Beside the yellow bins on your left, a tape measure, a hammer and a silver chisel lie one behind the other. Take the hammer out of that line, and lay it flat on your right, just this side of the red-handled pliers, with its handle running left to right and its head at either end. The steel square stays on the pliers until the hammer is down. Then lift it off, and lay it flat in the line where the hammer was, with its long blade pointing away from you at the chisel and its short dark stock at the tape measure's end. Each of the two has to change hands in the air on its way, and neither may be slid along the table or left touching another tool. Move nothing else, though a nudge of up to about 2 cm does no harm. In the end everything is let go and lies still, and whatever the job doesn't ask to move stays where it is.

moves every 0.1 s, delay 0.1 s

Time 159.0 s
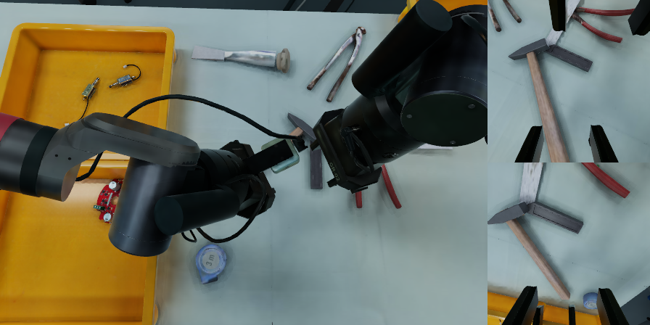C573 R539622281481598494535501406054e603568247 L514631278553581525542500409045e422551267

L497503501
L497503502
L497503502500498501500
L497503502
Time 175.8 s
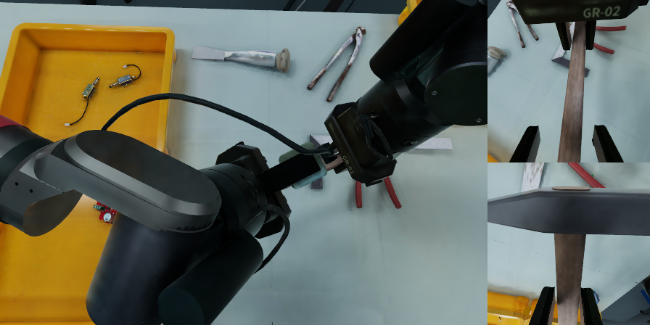C573 R543619282480597489536497407021e608561250 L515611273544581539546516413053e426549270

L502497498
hold
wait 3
R502502499e501501498
R506506497499503501490e505502492
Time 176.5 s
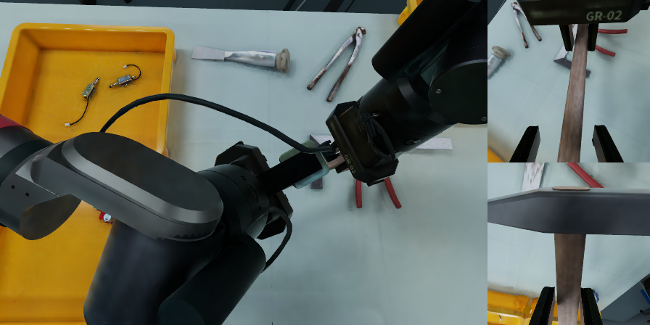C573 R543618282480597489536497407021e608560250 L515610272544581539548516414053e427549270

R512513493498505503490e511504482
R517519489498507505490e517505473
R524523484498510505490e520505465
R530525481499511504490e521502459
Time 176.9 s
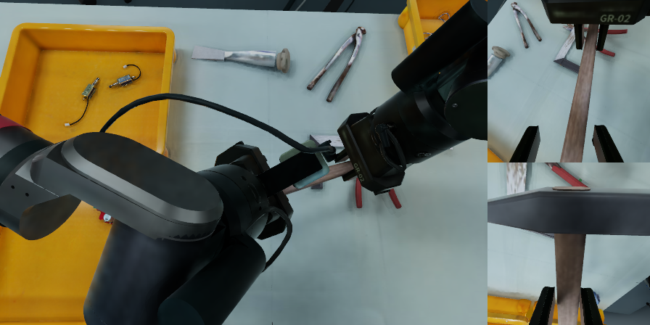C573 R548624279473596489528497404021e613561242 L515610272544581539548516414053e427549270

R535526478499511502490e522498456
R539525475500511501490e521493455
R542522473500510500490e520489454
R544520471500509499490e517485456
